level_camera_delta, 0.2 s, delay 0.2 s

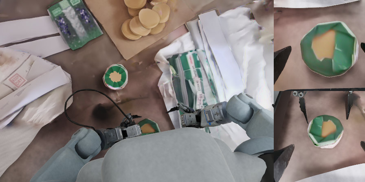R 121 1323 82, -75 64 -16, -20 0 98, 101. L 33 1376 73, 68 71 19, 28 0 -96, 101. Camera 1429, 0 99 16, 100 0 0

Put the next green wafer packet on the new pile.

R500500500500500500500 L460438555501500500501
